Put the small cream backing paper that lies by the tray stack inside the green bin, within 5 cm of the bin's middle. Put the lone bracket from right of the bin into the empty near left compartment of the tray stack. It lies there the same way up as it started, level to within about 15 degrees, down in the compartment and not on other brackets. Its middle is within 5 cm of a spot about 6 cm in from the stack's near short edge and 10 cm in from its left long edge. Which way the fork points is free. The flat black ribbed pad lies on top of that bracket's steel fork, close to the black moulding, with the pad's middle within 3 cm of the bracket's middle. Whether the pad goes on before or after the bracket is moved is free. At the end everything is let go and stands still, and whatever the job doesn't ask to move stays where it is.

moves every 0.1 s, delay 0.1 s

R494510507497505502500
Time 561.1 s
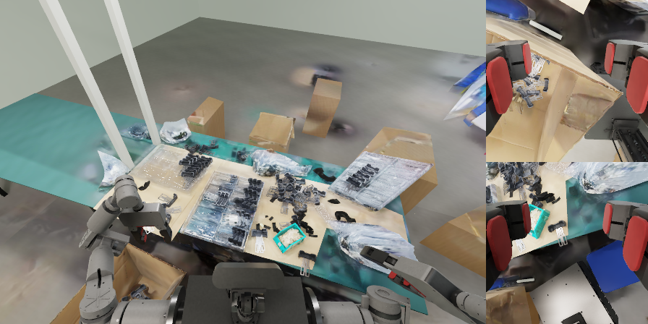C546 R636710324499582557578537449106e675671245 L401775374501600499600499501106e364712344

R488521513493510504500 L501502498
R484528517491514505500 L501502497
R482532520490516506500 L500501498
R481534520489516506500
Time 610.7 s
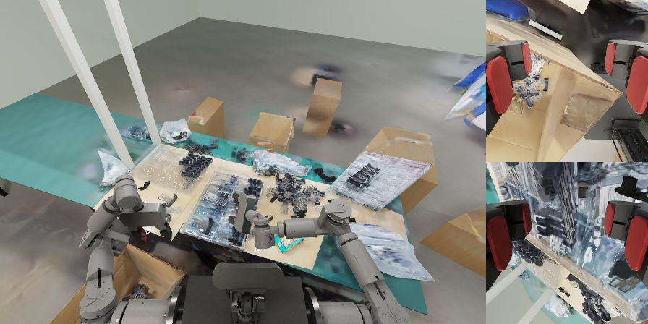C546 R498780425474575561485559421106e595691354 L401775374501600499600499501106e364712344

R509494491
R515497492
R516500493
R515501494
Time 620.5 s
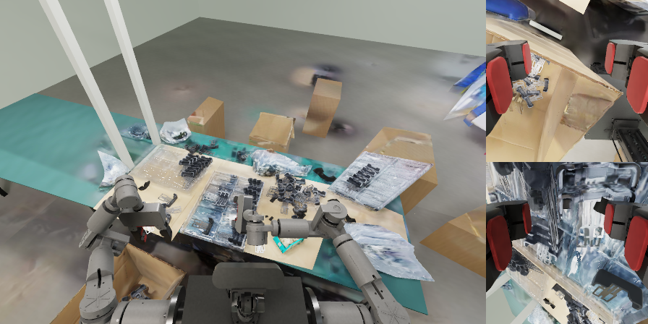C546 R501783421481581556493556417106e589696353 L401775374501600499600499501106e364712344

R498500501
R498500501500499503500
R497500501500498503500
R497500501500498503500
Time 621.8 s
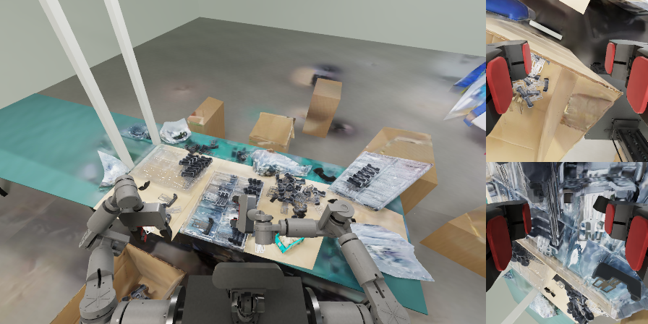C546 R501782422473579555492556417106e600698355 L401775374501600499600499501106e364712344

R506500497501496508500
R505501499501495508500
R504502500501494508500
R503502500500496506500
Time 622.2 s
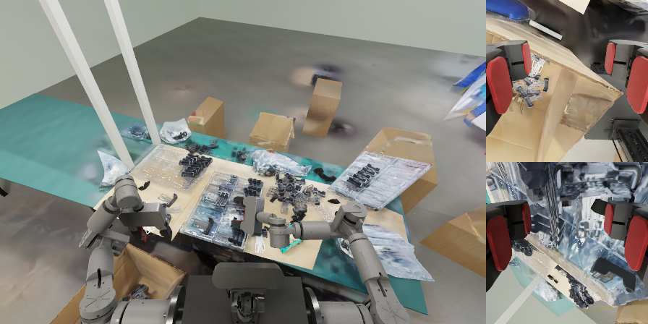C546 R502782421459574554491556418106e613702355 L401775374501600499600499501106e364712344

R501501500500497504500
R497500501500498503500
R495500502500499502500
R494500501500498502500
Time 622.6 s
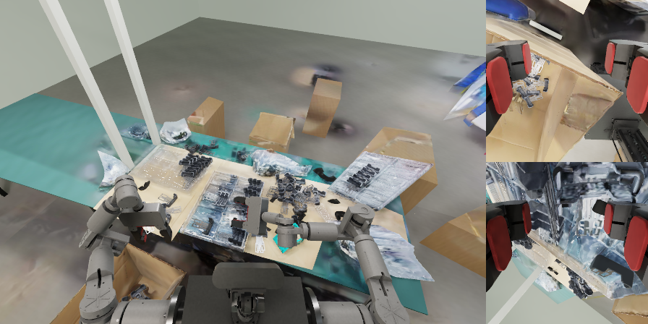C546 R502783422455572553491555417106e619705354 L401775374501600499600499501106e364712344

R493500501
R495500500500499501500
R496500500
R496500501
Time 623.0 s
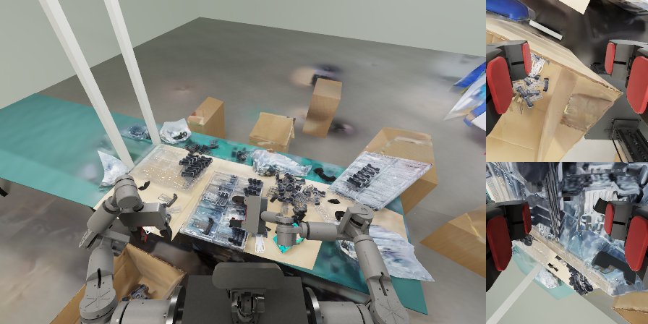C546 R499783422453571552491555417106e619706354 L401775374501600499600499501106e364712344

R496500501
R497500500
R497500500
R497500500
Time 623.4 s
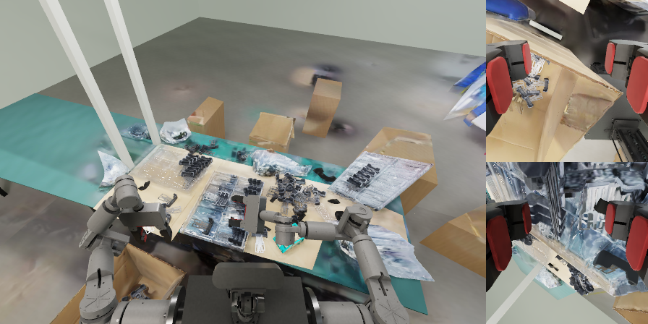C546 R498783423453571552491555417106e618706355 L401775374501600499600499501106e364712344

R496500500
R497501500
R498500500
R498500500
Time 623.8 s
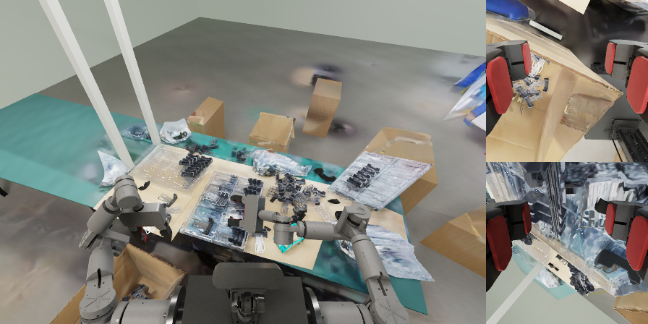C546 R497783424453571552491555417106e616706355 L401775374501600499600499501106e364712344

R498501499
R498500499
R498500500
R498500500
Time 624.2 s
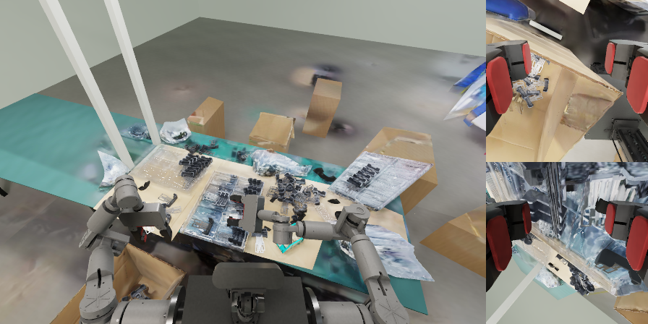C546 R496783424453571552491555417106e615706355 L401775374501600499600499501106e364712344

R498500500
R498500500
R498500500
R497500499
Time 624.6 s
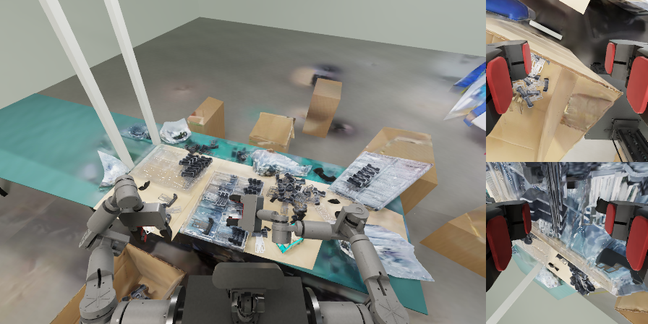C546 R495783425453571552491555417106e614706355 L401775374501600499600499501106e364712344

R497500500
hold
hold
hold
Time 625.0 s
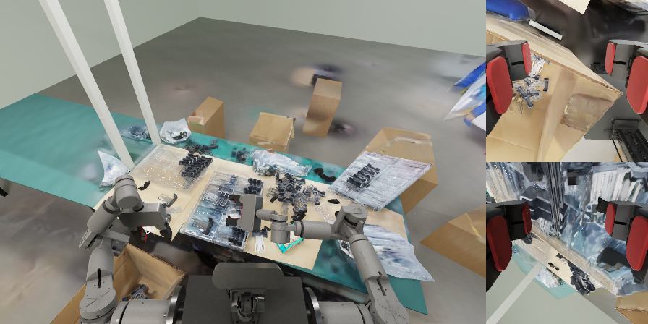C546 R494783425453571552491555417106e613706355 L401775374501600499600499501106e364712344

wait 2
R498500500
R495500500
R497498498 Le488486495
R501497496 Le485482493
R501492493 L513496507502501500500
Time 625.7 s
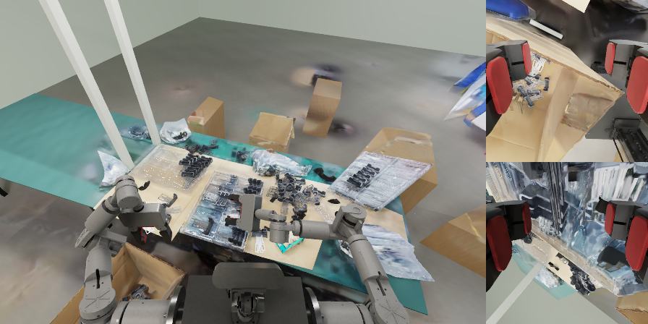C546 R493783424452571552492555417106e613705355 L401776374501600498600499501106e364710344

R500488490 L525493514503502499500
R503478488 L538490521505502498500
R506469487 L544489524506503498500e519482515
R513462485 L548488526507504498500e523482515
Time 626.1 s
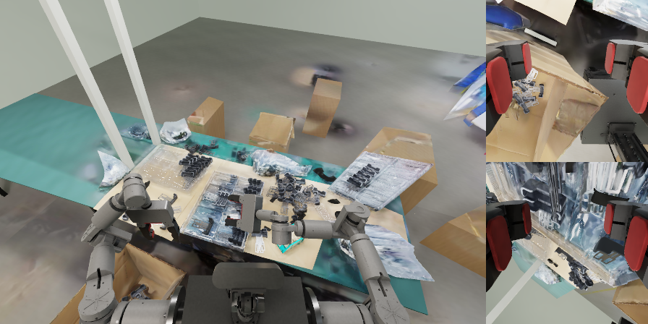C546 R494774420452571552492555417106e615700355 L416772381503600505600497497106e371706349

R519458483499501501500 L549488527507503499500
R535469480495505501500 L549490527508503498500
R548481478491508501500e533470493 L549491526508504498500
R556490479489510500500e538471489 L550494524509505498500
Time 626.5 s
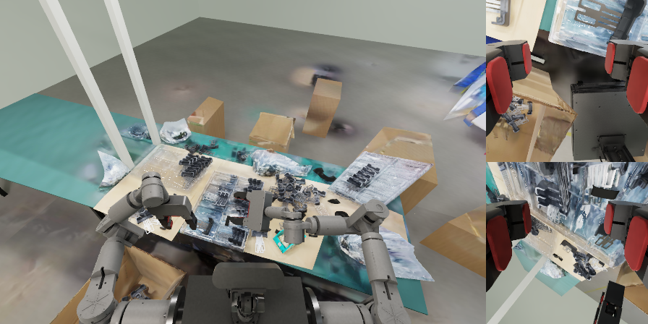C546 R508761411455574550486549414106e625690353 L437767392506599515599495491106e384704355

R559494479489510500500 L550496523510505498500e530508508
R559495479489510501500 L549499522511506498500e531516506
R560496479488510501500 L549502521512507497500
R559496478488510501500e543478474 L550503520513507497500
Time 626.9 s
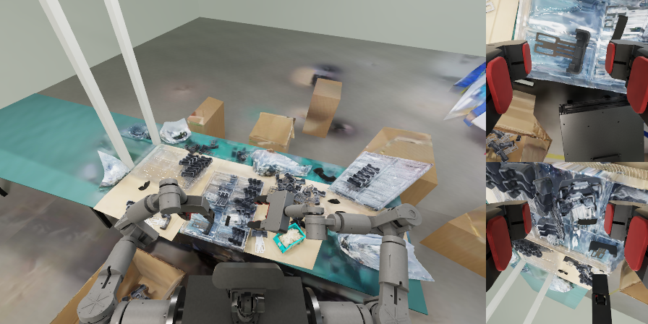C546 R533759402461582542472533410106e642681346 L459765402512594531598493482106e398708358

R559496478489511501500e541477470 L550503520513506498500e527520500
R559495478489511501500 L550503519512507498500e530524498
R559496478488510501500 L550504519512507497500
R559496478488510501500 L538508515510506498500
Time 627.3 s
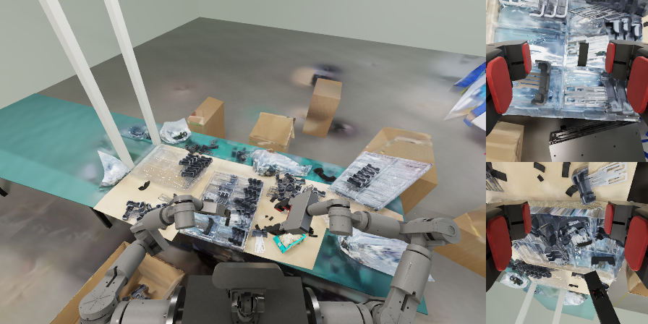C546 R558757393466588533457517411106e658675334 L480765410520587546596493473106e409717357

R558496478488510501500e531489464 L528511511507505499500e512522494
R559496478488510501500e528489463 L516517507505504500500e510526491
R559496478489510501500 L509522502503503501500
R533498487494506501500 L505523501502502501500
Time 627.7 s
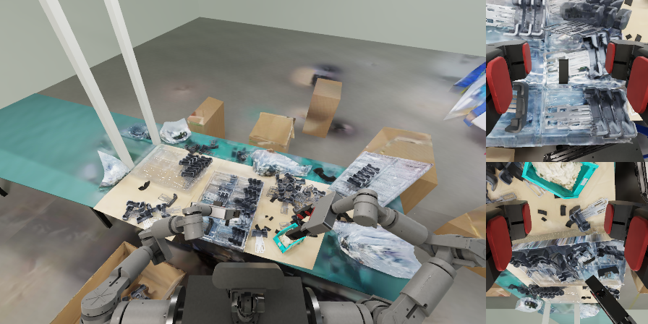C546 R583755384469592522444501417106e668672323 L488771413523583551595493469106e413726354

R509500496 L504523501502503501500
L502515501502503501500e499517492
L501507500e503511495
L502504499
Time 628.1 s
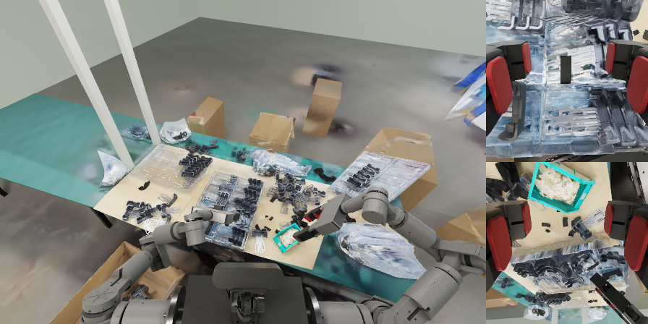C546 R586755383469593521442500418106e671673319 L488776413524582552595493468106e413732351

L503503500
L502503500
L502503500
L501502500
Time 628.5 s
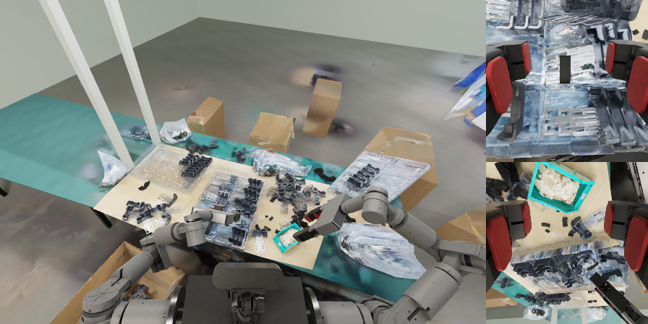C546 R586755383469593521442500418106e671673319 L489777413524582552594493468106e413733351

hold
hold
hold
hold
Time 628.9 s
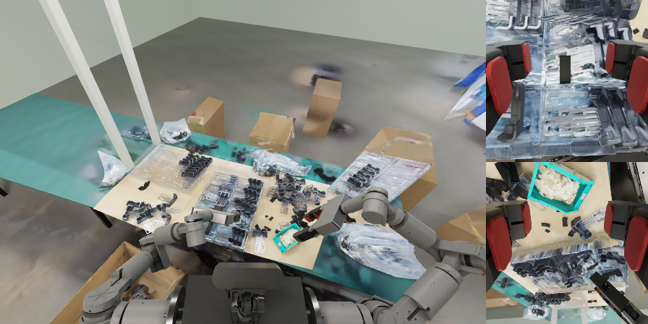C546 R586755383469593521442500418106e671673319 L489777413524582553594494467106e412733351

L500501500500500500474
L500502500500500500474
L500502500500500500505e508510494
L500503500500500500509e510513492
L500503500
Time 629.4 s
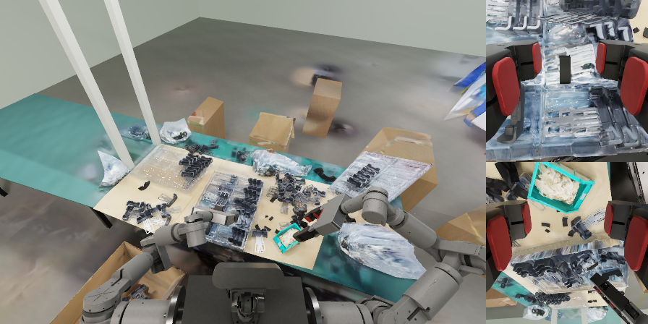C546 R586755383469593521442500418106e671673319 L489777413524582553594494466080e413734350

L500502500
L500503500500500500512
L500503500e506510493
L500503500e508511492
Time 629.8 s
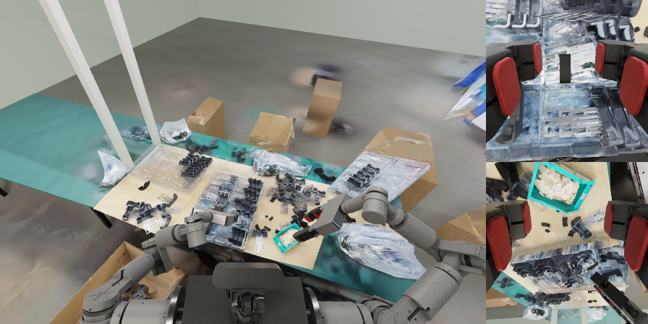C546 R586755383469593521442500418106e671673319 L489779413524582553594494466069e415737349

L500502500501499500509
L500502500501499500505
L500502500500500500474
L500502500500500500482
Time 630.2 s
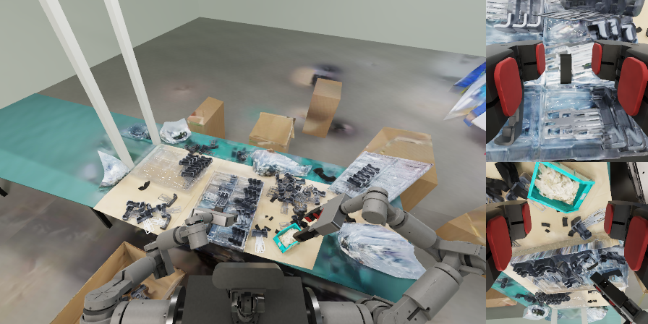C546 R586755383469593521442500418106e671673319 L489779413524581553594494467033e417739347

L499503500500500500514e503508494
L499503500e504509493
L501502500
L500502500501500500508
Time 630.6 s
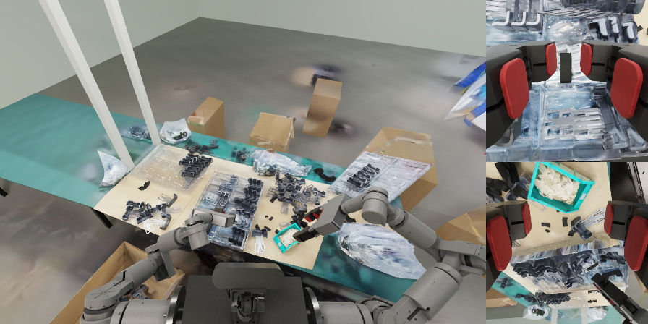C546 R586755383469593521442500418106e671673319 L489780413524581553594494467063e417741346

L500503500
L500503500
L500502500500500499509
L500502500500500499509e504507495
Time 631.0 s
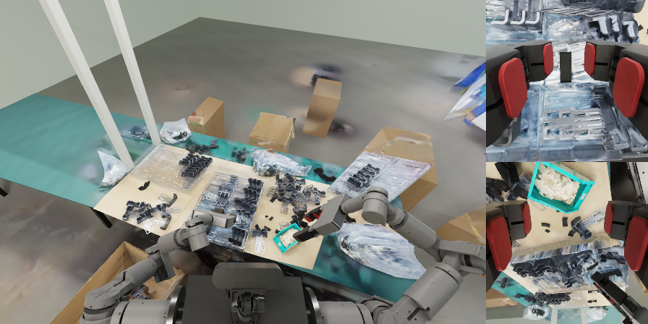C546 R586755383469593521442500418106e671673319 L489781413524581554594494467062e418742345

L500502500500500500479e505507494
L500502500500500500487
L500502500501500500514
L500503500
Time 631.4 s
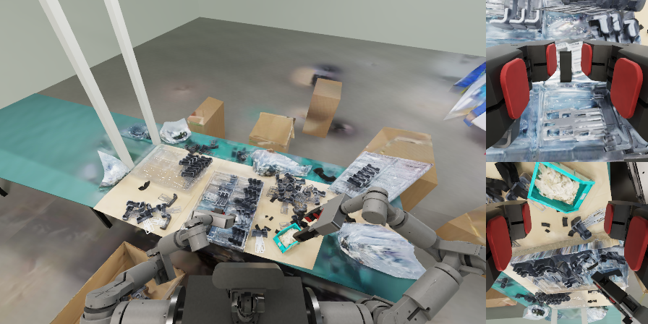C546 R586755383469593521442500418106e671673319 L489782413524580554594494467043e418744343

L500502501
L500502501500500500515
L500503500
L500503500e504506494
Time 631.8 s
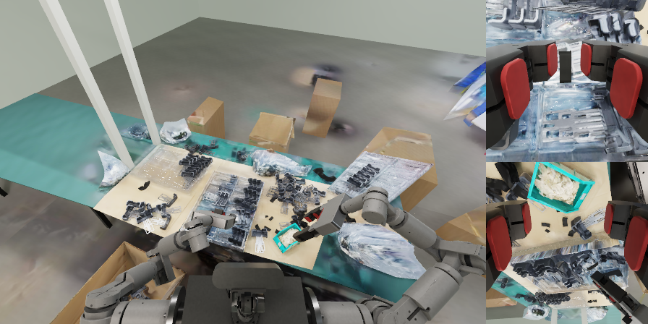C546 R586755383469593521442500418106e671673319 L489783413525580554594494467025e418745342

L500502500500500500513e505507494
L500502500500500500509
L500502500501500500494
L500502500501500499507
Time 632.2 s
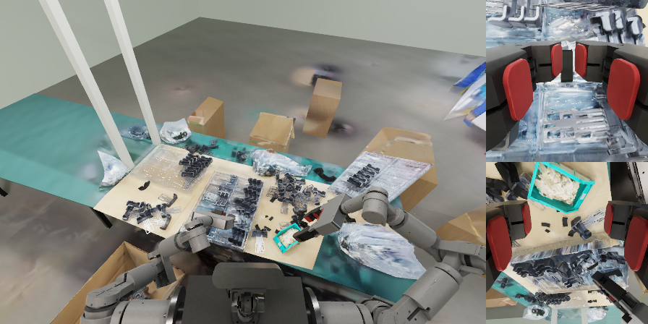C546 R586755383469593521442500418106e671673319 L489784413524580555594494467028e418747341

L500503500500500500512
L500503500
L500502501500500500506
L500503501500500499517e503506494
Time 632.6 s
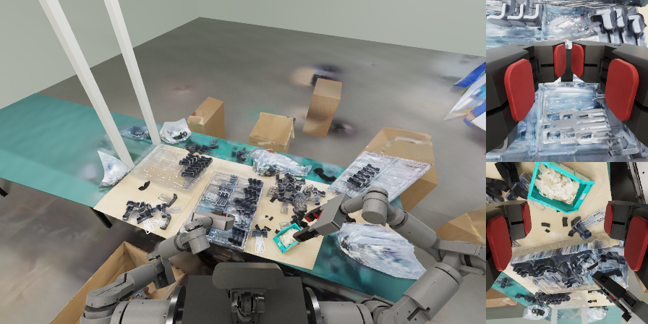C546 R586755383469593521442500418106e671673319 L489785413525580555594494466042e418748340

L500502500e504507494
L499502500
L500503500501500500514
L500503500
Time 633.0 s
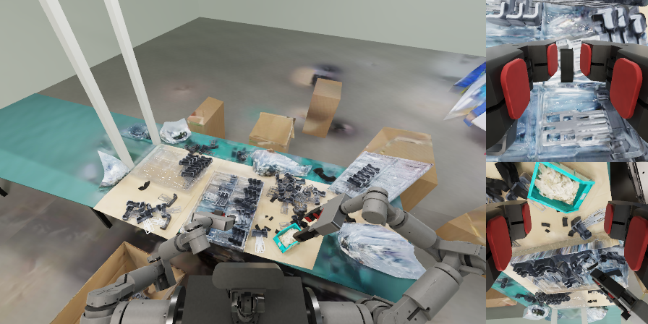C546 R586755383469593521442500418106e671673319 L489786414525579555594494467039e419750339

L500502501
L500502501500499500514
L501503500
L500502500
